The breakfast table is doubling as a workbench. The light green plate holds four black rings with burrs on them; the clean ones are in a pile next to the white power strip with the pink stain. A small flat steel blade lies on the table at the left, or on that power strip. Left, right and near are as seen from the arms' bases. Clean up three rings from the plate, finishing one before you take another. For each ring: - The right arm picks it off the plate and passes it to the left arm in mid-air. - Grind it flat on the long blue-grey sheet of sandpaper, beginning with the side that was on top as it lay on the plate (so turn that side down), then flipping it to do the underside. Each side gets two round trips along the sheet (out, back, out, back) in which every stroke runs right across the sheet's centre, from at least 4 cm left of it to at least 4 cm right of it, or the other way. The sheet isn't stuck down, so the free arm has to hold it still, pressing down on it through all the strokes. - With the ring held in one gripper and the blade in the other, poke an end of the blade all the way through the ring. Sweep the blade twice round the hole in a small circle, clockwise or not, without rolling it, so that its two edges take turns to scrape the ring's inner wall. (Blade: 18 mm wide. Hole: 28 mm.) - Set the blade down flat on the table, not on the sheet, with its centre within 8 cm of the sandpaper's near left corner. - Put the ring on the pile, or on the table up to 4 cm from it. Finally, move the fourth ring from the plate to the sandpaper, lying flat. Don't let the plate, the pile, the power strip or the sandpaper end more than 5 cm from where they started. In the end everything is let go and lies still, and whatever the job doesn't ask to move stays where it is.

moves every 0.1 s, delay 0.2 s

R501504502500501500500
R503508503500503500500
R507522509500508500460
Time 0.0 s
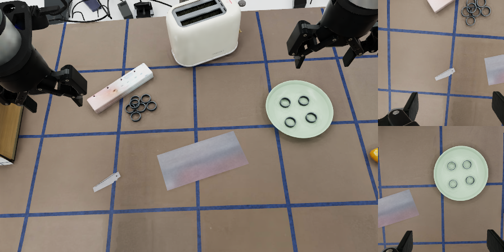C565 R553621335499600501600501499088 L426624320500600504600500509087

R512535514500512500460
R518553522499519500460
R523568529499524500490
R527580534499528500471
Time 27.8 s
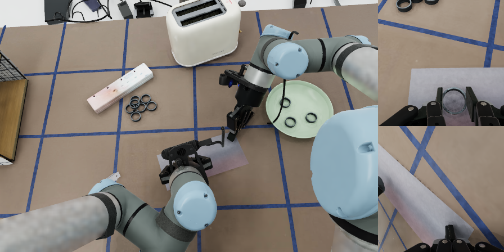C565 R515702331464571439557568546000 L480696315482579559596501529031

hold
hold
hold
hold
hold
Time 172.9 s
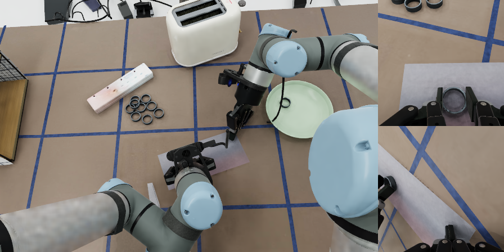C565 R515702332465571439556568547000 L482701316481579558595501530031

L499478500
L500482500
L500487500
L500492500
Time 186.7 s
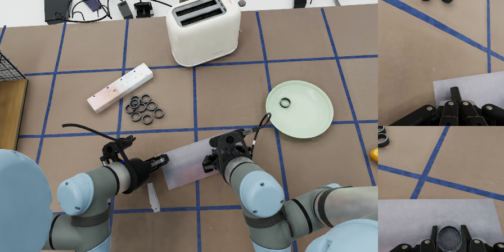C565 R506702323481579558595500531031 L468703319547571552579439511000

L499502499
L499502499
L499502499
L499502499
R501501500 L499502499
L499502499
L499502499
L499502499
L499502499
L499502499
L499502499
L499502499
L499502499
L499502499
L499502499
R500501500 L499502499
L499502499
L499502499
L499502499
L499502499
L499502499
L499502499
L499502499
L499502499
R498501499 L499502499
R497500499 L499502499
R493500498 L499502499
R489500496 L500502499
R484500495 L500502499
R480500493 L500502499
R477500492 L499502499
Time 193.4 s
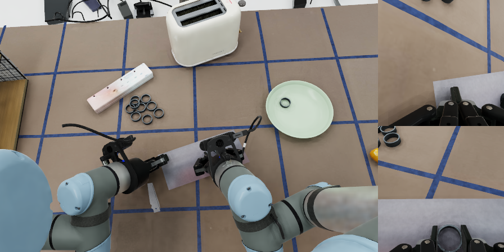C565 R501702322481579558595500531031 L468703319547571552579439511000

R512498505 L500502499
R506499503 L499502499
R502499501 L499502499
R496499499 L499502499
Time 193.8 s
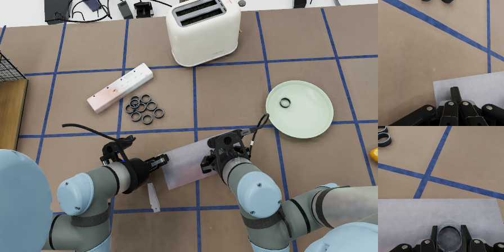C565 R505702323481579558595500531031 L468703319547571552579439511000

R491499498 L500502499
R486499496 L500502499
R480499495 L500502499
R478499494 L499502499
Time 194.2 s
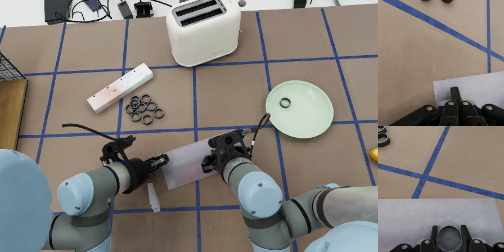C565 R505702323481579558595500531031 L468703319547571552579439511000

R476499493 L499502499
R475500493 L499502499
R475500492 L500502499
R475500492 L500502499
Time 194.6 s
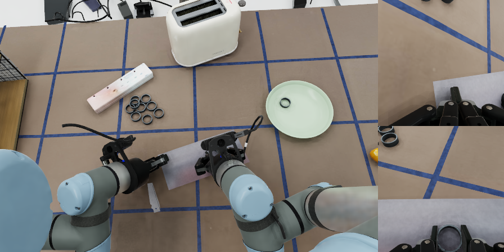C565 R501702322481579558595500531031 L468703319547571552579439511000

R475500492 L500502499
R475500492 L499502499
R474500492 L499502499
R474500492 L499502499
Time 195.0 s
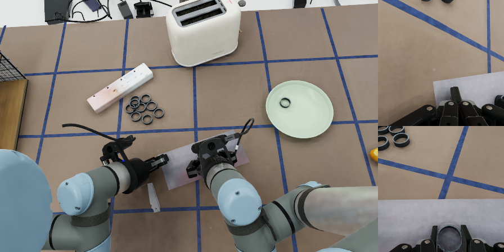C565 R495702320481579559595500531031 L468703319547571552579439511000

R474500491 L500502499
R474500491 L500502499
R475500491 L500502499
R477500492 L499502499
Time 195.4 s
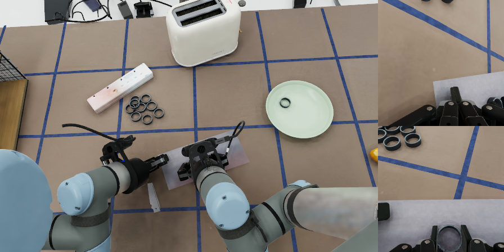C565 R489702318481579559595500531031 L468703319547571552579439511000

R478500493 L499502499
R482500494 L499502499
R485500495 L500502499
R491500497 L500502499
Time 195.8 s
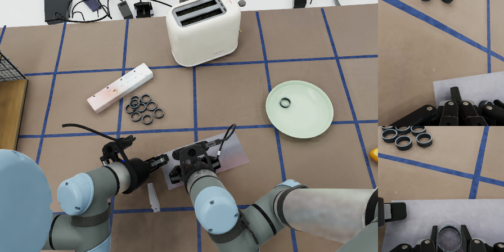C565 R484702317481579559595500531031 L468703319547571552579439511000

R496500499 L500502499
R502500500 L499502499
R507500502 L499502499
R512500504 L499502499
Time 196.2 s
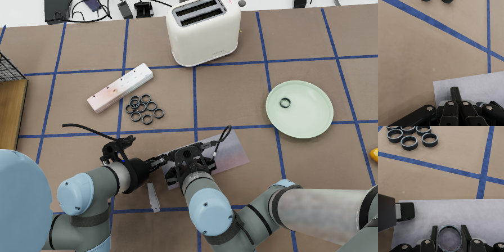C565 R482702316481579559595500531031 L468703319547571552579439511000

R518500506 L500502499
R522500507 L500502499
R524499508 L500502499
R524499508 L499502499
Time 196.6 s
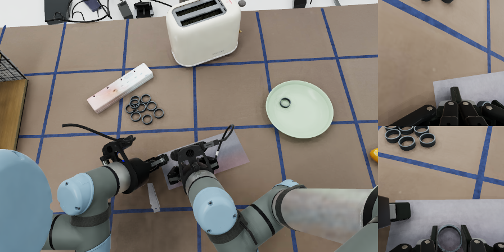C565 R484702317480579558595501531031 L468703319547571552579439511000

R525499508 L499502499
R524499508 L499502499
R524499508 L500502499
R524499508 L500502499
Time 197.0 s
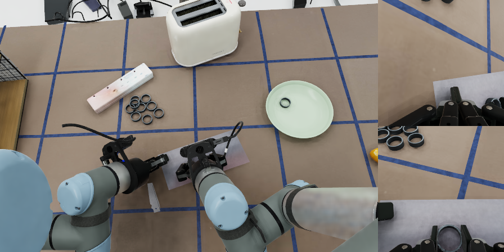C565 R491702319481579558595500531031 L468703319547571552579439511000

R524499508 L500502499
R524499508 L500502499
R523499508 L499502499
R522499507 L499502499
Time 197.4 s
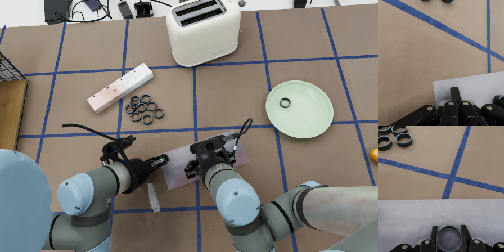C565 R495702320481579558595500531031 L468703319547571552579439511000

R521499507 L499502499
R519499506 L499502499
R517499506 L500502499
R515499505 L500502499
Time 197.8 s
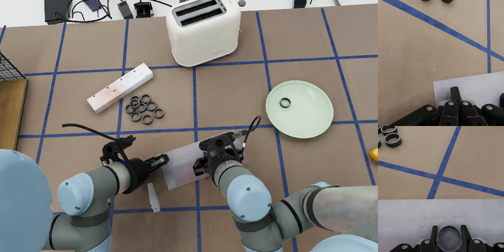C565 R501702322481579558595500531031 L468703319547571552579439511000

R513498504 L500502499
R511498504 L499502499
R509498503 L499502499
R506499502 L499502499
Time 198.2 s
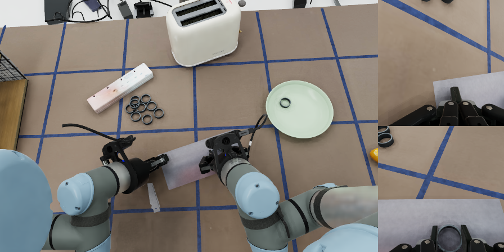C565 R504702323481579558595500531031 L468703319547571552579439511000

R504498502 L499502499
R502492501 L500502499
R501486501 L500502499
R500481501 L500502499
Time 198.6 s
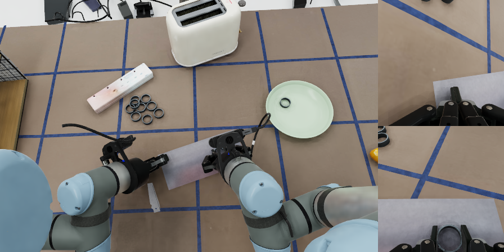C565 R506702323481579558595500531031 L468703319547571552579439511000

R499477501 L499502499
R499481501 L499502499
R499487501 L499502499
R499492501 L499502499
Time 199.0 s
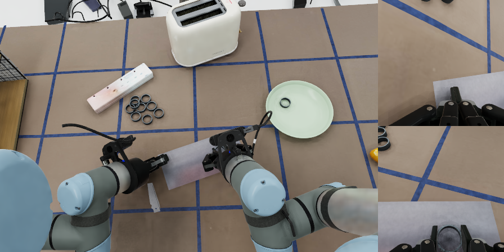C565 R506698323481579558595500531031 L468703319547571552579439511000

R499496501 L500502499
R500500500 L500502499
L500502499
L499502499
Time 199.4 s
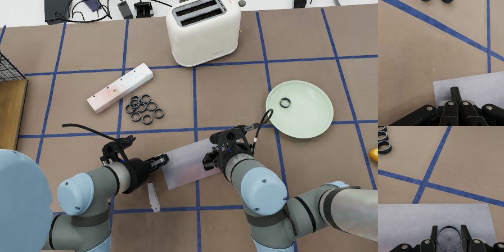C565 R506697323481579558595500531031 L468703319547571552579439511000

L499502499
L499502499
L500502499
L500502499
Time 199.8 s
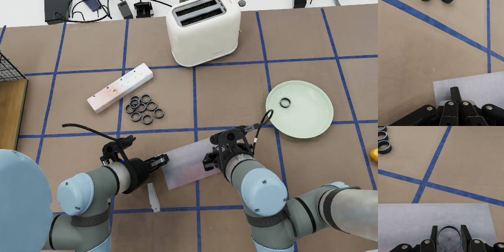C565 R507697323481579558595500531031 L468703319547571552579439511000

L500502499
L499502499
L499502499
L499502499
L499502499
L500499499
L500497499
L499490496497500501526
L498483493496500503526
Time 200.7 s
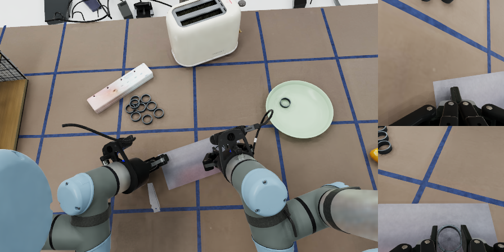C565 R507697323481579558595500531031 L468703319547571552579439511000

L495476483490500507526
L493472475485501511525
L489473463478501517512
L487475453473501522500
